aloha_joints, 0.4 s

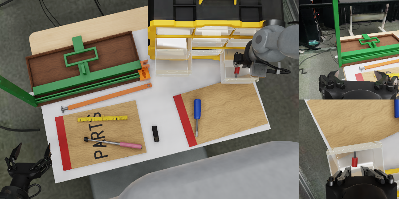R joints 36 33 -125 92 -31 12 -26, 390 -400 77, 11 -3 -99, 36 93 1, 26. L joints 115 -64 -51 -115 -21 11 20, 286 322 169, 78 -24 -58, -27 -96 3, 89. Camera 120 1 1197, 20 -5 -98, -25 -97 0
[1.999, -1.112, -0.882, -2.009, -0.359, 0.199, 0.353, 1.00, 0.624, 0.576, -2.184, 1.609, -0.539, 0.205, -0.457, 0.29]

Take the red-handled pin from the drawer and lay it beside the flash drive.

[1.999, -1.112, -0.882, -2.009, -0.359, 0.199, 0.353, 1.00, 0.509, 0.633, -2.159, 1.531, -0.530, 0.172, -0.405, 0.31]
